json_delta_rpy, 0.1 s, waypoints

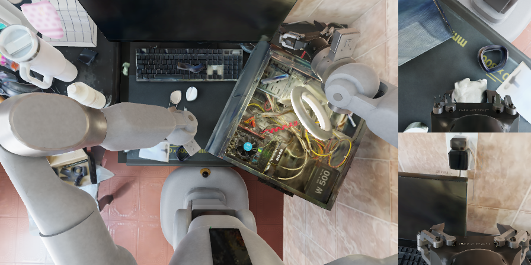R 657 -221 312, 80 12 -59, 16 -99 1, 102. L 341 119 32, -1 0 -100, -61 80 0, 63. Camera 295 74 971, 5 -2 -100, 2 -100 2

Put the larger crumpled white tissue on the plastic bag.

{"left": {"position": {"x": -6.6, "y": 6.2, "z": 29.3}, "rotation": {"roll": -0.3, "pitch": -0.2, "yaw": 0.6}, "grip": 0.22}}
